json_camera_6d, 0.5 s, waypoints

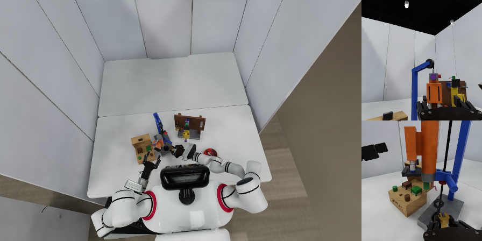R -54 191 1318, -78 -15 61, 48 -77 42, 22. L -158 204 1158, 33 -90 28, 94 29 -19, 62. Camera 1326, -2 -50 -87
{"right": {"position": [-0.054, 0.191, 1.318], "rotation": [-0.408, -0.621, -0.669, 0.481, -0.769, 0.421], "gripper": 0.022}, "left": {"position": [-0.158, 0.204, 1.158], "rotation": [-0.089, -0.322, -0.942, 0.938, 0.291, -0.188], "gripper": 0.062}}

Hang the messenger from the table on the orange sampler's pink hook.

{"right": {"position": [-0.067, 0.178, 1.318], "rotation": [-0.408, -0.622, -0.669, 0.482, -0.769, 0.420], "gripper": 0.011}, "left": {"position": [-0.158, 0.204, 1.158], "rotation": [-0.091, -0.323, -0.942, 0.938, 0.290, -0.190], "gripper": 0.062}}
